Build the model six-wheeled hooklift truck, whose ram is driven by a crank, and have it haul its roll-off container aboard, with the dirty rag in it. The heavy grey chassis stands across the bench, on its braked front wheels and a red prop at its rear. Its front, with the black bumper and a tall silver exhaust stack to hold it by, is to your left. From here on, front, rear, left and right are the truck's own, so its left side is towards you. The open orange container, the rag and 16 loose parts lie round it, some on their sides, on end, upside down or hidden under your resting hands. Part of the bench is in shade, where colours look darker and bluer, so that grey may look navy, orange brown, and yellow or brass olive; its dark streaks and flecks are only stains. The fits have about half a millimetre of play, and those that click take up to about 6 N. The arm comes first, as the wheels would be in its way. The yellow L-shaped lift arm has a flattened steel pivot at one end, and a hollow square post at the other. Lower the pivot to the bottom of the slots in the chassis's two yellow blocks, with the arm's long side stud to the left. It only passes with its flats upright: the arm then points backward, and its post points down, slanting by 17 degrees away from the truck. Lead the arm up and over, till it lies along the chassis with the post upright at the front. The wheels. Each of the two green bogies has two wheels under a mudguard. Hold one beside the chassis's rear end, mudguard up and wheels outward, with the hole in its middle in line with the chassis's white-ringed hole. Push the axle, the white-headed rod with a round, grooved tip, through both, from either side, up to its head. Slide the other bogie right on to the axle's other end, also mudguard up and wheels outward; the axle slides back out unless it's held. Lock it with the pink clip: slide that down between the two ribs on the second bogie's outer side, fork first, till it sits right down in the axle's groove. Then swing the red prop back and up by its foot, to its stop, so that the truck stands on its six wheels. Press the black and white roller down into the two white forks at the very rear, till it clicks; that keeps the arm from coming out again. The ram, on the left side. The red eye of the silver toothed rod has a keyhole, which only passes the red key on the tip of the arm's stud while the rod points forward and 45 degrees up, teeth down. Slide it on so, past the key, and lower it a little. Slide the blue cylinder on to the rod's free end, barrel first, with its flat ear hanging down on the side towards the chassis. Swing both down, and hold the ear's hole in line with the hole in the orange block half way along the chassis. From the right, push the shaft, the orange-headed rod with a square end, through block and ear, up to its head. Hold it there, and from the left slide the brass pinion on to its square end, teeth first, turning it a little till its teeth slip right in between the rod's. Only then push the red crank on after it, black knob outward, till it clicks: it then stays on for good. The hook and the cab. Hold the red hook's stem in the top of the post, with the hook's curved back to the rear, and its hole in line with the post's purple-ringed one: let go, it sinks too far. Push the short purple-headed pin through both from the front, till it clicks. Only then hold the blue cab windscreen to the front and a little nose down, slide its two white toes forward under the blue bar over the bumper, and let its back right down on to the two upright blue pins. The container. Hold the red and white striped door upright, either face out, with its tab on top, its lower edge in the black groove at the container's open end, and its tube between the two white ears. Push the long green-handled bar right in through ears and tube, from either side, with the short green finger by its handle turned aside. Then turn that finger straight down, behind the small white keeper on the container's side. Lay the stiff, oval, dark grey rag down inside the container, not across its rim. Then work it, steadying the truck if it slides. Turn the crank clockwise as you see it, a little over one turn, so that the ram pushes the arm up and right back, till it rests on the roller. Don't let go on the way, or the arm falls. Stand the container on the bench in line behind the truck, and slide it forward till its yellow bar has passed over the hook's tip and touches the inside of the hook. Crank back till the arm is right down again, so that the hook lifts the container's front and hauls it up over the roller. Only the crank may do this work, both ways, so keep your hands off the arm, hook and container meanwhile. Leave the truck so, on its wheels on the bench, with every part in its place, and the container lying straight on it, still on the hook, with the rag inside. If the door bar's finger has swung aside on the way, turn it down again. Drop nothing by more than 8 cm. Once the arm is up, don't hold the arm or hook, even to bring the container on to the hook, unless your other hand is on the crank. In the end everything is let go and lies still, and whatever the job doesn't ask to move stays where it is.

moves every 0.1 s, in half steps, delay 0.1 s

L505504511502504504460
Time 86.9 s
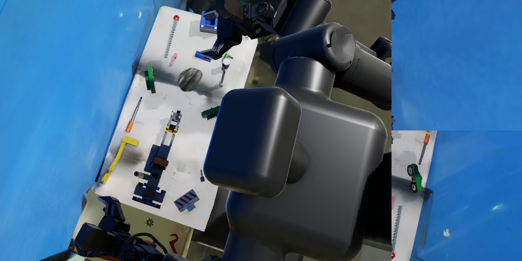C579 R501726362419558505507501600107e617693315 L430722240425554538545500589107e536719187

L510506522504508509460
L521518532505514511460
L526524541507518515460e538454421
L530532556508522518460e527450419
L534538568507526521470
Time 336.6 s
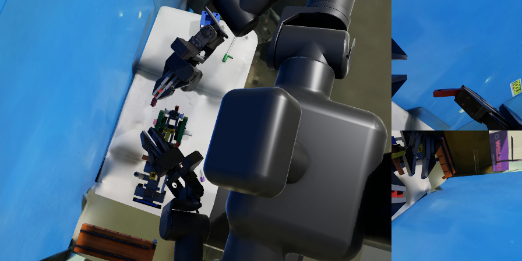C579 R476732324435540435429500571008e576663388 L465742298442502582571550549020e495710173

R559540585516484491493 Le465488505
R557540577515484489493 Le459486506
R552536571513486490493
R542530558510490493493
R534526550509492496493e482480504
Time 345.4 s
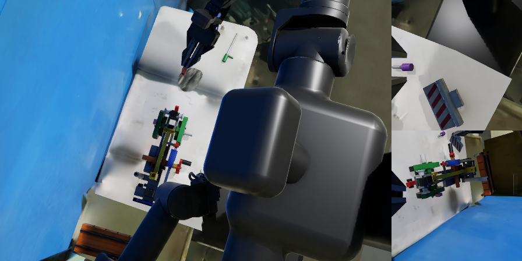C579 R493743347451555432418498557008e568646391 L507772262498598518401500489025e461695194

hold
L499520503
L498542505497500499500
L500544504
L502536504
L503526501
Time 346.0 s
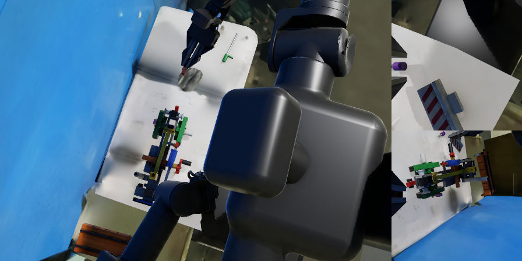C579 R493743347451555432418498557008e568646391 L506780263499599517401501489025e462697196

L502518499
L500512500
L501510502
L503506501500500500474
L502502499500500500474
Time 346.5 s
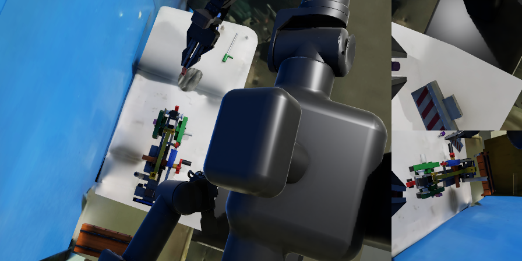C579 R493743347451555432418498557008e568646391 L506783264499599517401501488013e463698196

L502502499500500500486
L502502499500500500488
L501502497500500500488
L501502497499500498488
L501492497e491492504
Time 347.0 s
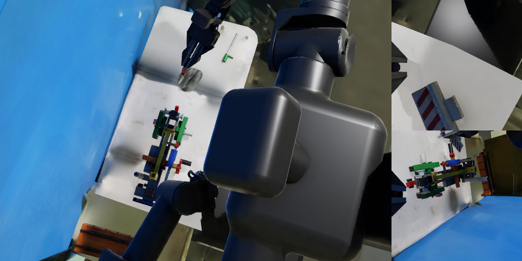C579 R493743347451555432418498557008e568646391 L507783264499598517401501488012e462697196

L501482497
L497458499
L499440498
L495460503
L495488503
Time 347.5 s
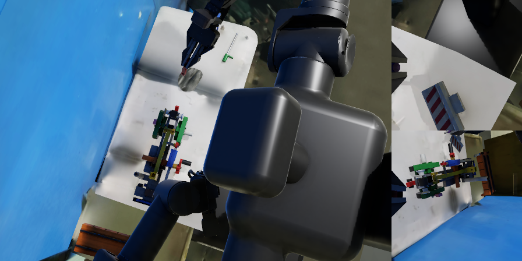C579 R493743347451555432418498557008e568646391 L507774264500599517401502488012e460695196

hold
hold
R493500479501496497493 L498488496502512495490
R485498458501492493493 L498478496504524489490
R475490428499484489493 L483466497505538491490
R472488410500480487493 L474460492506548493490
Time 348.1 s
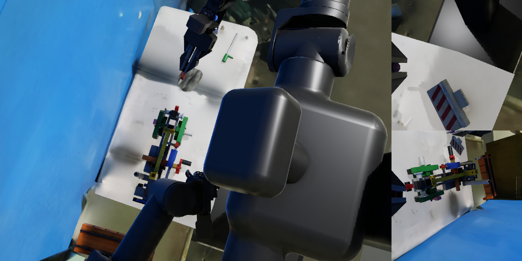C579 R491744338463560430413504550008e571654390 L507769262512598518401510511012e456689198

R470484417501484493493 L465468492502542504490
R468480431499488498493 L464480488496532511490e472456530
R470482439501488497493 L472486491496532511490e475458536
R470484439501486497493 L468486488495534513490
R465484415505480496493 L459486482494542525490
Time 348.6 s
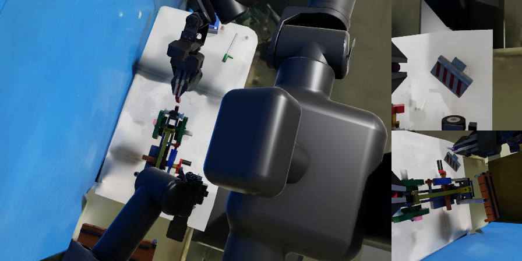C579 R486742322476564427409510539008e573675384 L499764259509599512408504538012e450678205

R460484389506474493493 L446486479491550537490
R454478376507472497493 L446486479492550545490e481444592
R453482379513472499493 L450488481496548548490e488440603
R457484377519476502493e370572443 L443488476501548550490
R457488379523482507493e364556435 L443486476506546550490
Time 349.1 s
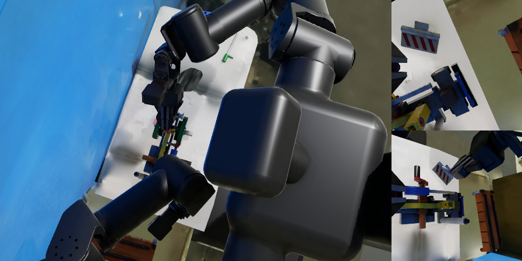C579 R476742295495574433403512521008e553697373 L484760255472595514438471573012e446668219

R465494382516496510493 L448482478519540542490e499478516
R469500395511508515493 L450478481530536532490e491474476
R479510415503510512493 L452476478537504514490
R485514430495510509493 L458482480544476495490
R491522460495510504493 L461494487535458480490
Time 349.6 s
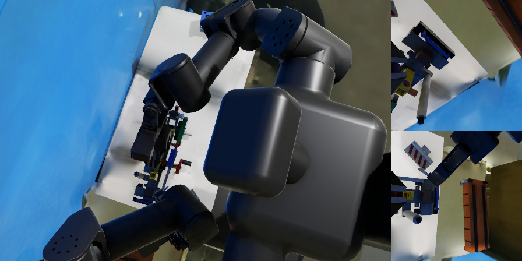C579 R468743271483578440404500527008e534708359 L471754253455577546457436564012e445662213

R501524478496506502493 L467506486521452464490
R500516491 L468512502510454465490e505452438
R502506495 L470518503500456467490e504470470
L475520512496466473490
L481520511493474479490
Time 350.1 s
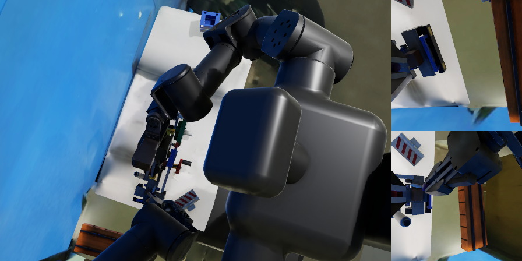C579 R468746268482577439404500529008e536711355 L466759251465587534419454536013e445654195

L489516509492482484490
L493512510497488488490
L496506506500494496490
L497502503
hold
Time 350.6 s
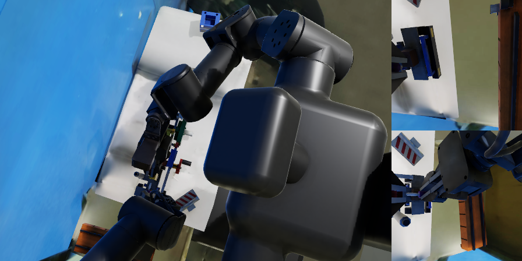C579 R468746268481577439404500529008e536711355 L464761253470591528412462529013e445653195

hold
R501502502
R501504502497498499493
R501506502
R501508502
R500508500
R500510500
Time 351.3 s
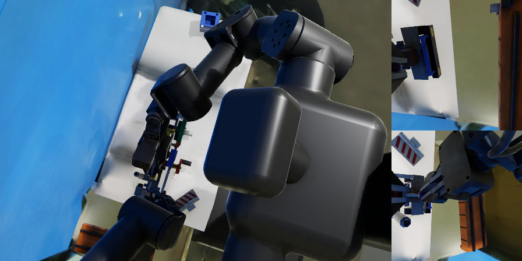C579 R468747268482577438404500529008e537711355 L464761253470591528412462528013e445654195

R503510501
R503506501
R501508502
R501510502
R501512502
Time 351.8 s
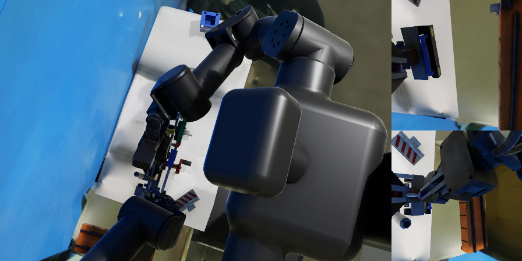C579 R468749268482576438404501528008e538712355 L464762253470591528412462528013e445654195

R501512502
R501512502
R502512504
R502508504
R501508502
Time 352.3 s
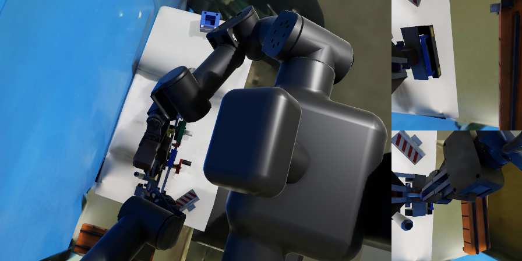C579 R468751268482576438404501528008e539712354 L464762253470591528412462529013e445654195

R501510502
R501512502
R501510502
R500500500
hold
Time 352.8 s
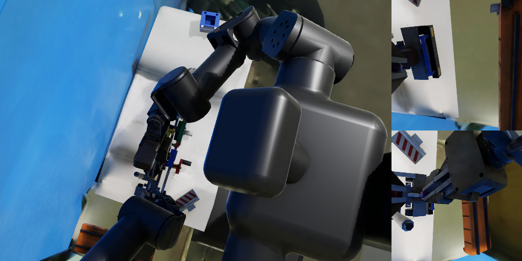C579 R468752268482576438404501528008e539712354 L464762253470591528412462529013e445654195

hold
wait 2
R501502502
R502502504499498498493
R501506502
R501510502
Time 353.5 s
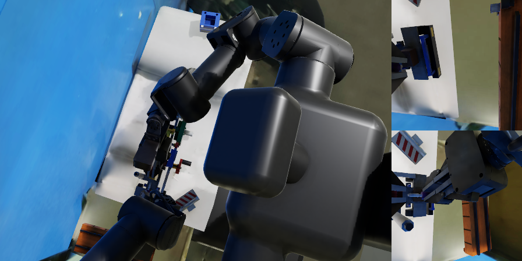C579 R468752268483576438404501528008e539712354 L464762253470591528412462529013e445654195

R501508502
R500500500
hold
hold
hold
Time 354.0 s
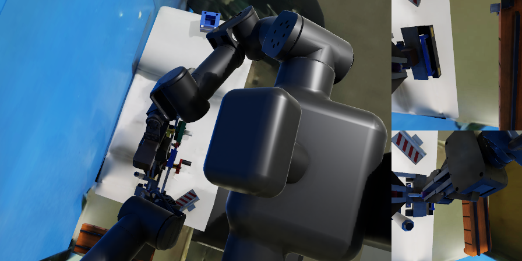C579 R468752268483576438404501528008e538712354 L464762253470591528412462529013e445654195

hold
R501498502
R502494504
R501496502
hold
R501500502
R501504502
R500508500
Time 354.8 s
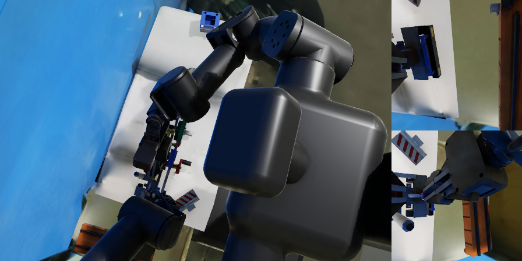C579 R468752268483576438404501528008e538712355 L464762253470591528412462529013e445654195

R500512500
R501508502
R501506502
R501504502
hold
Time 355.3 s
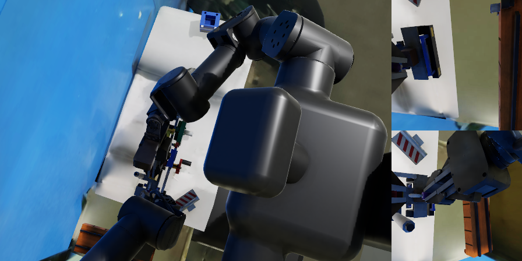C579 R468753268483576437404501527008e539712355 L464762253470591527412462528013e445654196

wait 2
L503500501499496498490
L506498504499494498490
L503498512
L502500514
L502500508
L502500508
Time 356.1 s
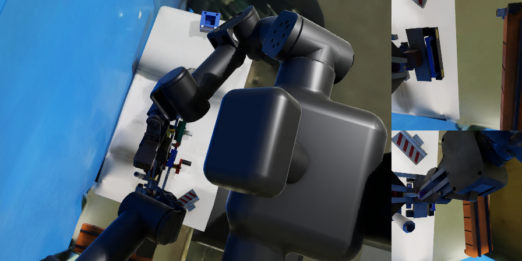C579 R468753268483576437404501527008e539712355 L465761255470592527411463526013e445655198

L502500510
L501498511
L502498510
L503500512
L502500510
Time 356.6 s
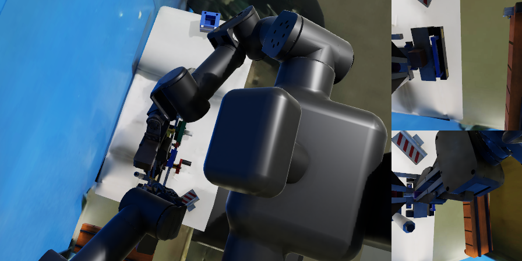C579 R468753268483576437404501527008e539712355 L466761257470591527411463526013e444655200

L503500512
L504500514
L504500514
L500500500500500500490
hold
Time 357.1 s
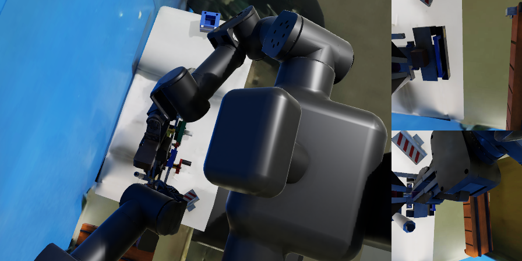C579 R468753268483576438404501528008e539712355 L466762258469592525411463527013e444655203

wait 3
L501498502
L502498508
L503498512
L506498517
L506500522
L507498525
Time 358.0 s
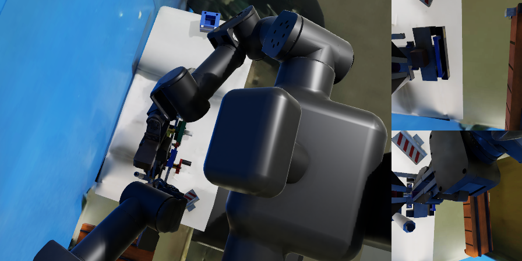C579 R468753268483576437404501528008e539712355 L466762258468592523411463527013e444656204

L500500500500500500490
L500500500
hold
hold
hold
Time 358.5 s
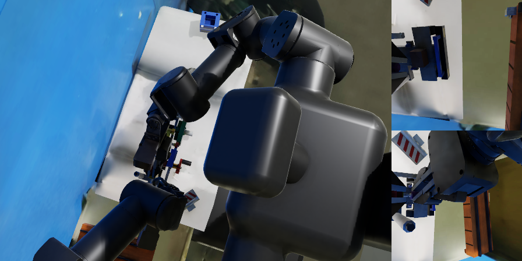C579 R468753268483576437404501528008e539712355 L466762258468592523411463527012e444656204

L500498500
L500496496
L501496497
hold
L503498505
L505498511
L506496517
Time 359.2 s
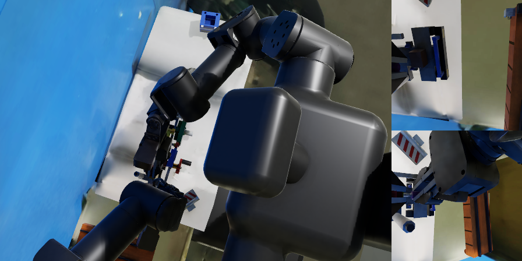C579 R468753268483576437404501527008e539712355 L466762258468592522411463527013e444656205

L506496522
L507498525
L509498529
L500500500500500500490
L500500500
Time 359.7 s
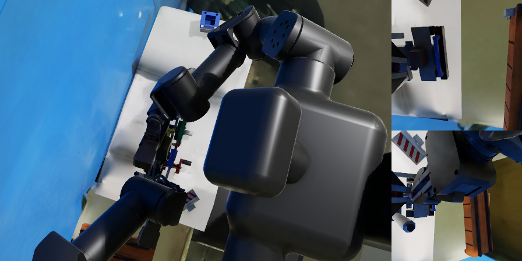C579 R468753268483576437404501527008e539712355 L466762258468592520411463527012e444656207

hold
hold
hold
L500498500
L501496497501498502490
L501496497
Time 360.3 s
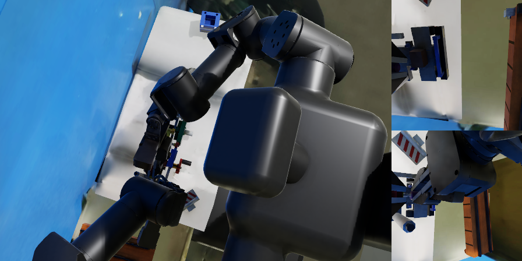C579 R468753268483576437404501527008e539712355 L465762258467592520411463527013e444656207

hold
L503496505
L506496513
L507498519
L506498523
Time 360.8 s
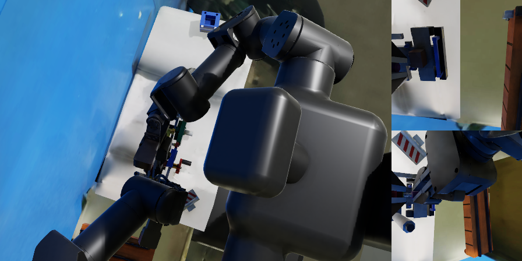C579 R468753268483576437404501527008e539712355 L466762258466592518411462527013e444656208

L506498522
L507498525
L510498531505500497490
L500500500500500500490
L500500500
